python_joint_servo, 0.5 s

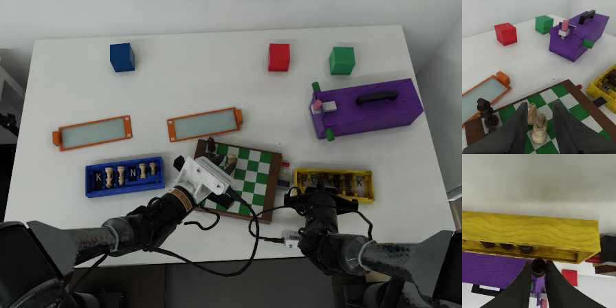R joints 60 89 -20 -79 45 -45, 238 -198 50, 71 -18 -69, 15 98 -10, 12. L joints -51 97 -28 -9 -42 -1, 275 5 105, 68 -62 -40, -67 -74 2, 23. Camera 0 -1 853, 37 -1 -93, -3 -100 0
right.servo_j([1.050, 1.553, -0.355, -1.381, 0.785, -0.782])
right.gripper.move(0.012)
left.servo_j([-0.894, 1.694, -0.484, -0.152, -0.730, -0.024])
left.gripper.move(0.023)

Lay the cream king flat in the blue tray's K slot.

right.servo_j([1.056, 1.597, -0.343, -1.456, 0.804, -0.786])
right.gripper.move(0.000)
left.servo_j([-0.896, 1.690, -0.484, -0.152, -0.730, -0.023])
left.gripper.move(0.024)
